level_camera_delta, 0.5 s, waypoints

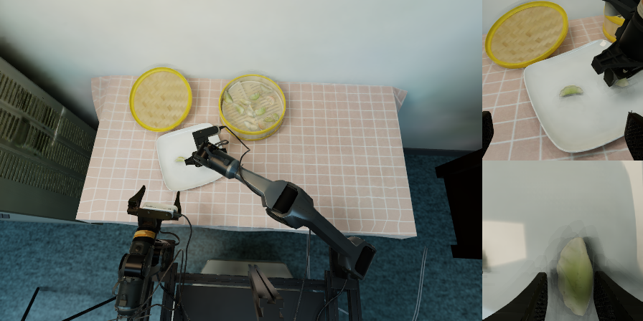R -134 887 310, -16 94 29, 95 6 32, 35. L -250 778 155, 5 38 92, 98 15 -12, 99. Camera 917, 0 95 32, 100 0 0

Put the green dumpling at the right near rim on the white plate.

R523460508500500500508 L500500500
